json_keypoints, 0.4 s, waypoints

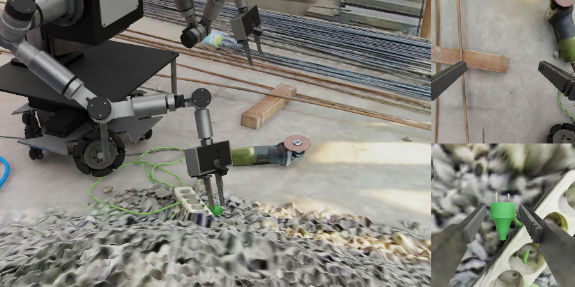R 535 -259 116, 33 -35 -87, -25 -93 28, 42. L 394 408 291, 29 2 -96, 0 -100 -2, 92. Camera 1131 -1606 1196, -35 78 -51, 91 41 0
{"right": {"points": [494.8, -216.6, 220.5, 542.6, -230.0, 107.0, 527.2, -287.6, 124.3]}, "left": {"points": [359.4, 405.9, 405.6, 393.9, 352.2, 289.6, 393.3, 464.2, 291.7]}}

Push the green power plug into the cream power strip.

{"right": {"points": [497.1, -220.3, 202.8, 538.9, -253.2, 94.8, 534.1, -271.8, 100.5]}, "left": {"points": [359.4, 405.8, 405.6, 393.9, 352.2, 289.6, 393.4, 464.1, 291.7]}}
